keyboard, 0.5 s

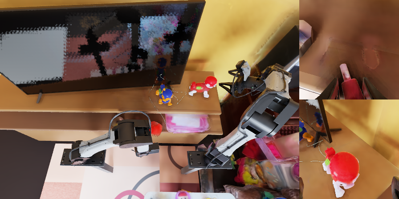R 390 674 481, -68 48 55, 64 2 77, 98. L -80 1002 321, -23 49 84, 96 1 26, 28. Camera 1015, 1 88 47, 100 -1 0

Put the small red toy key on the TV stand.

L> d1 w1 x10
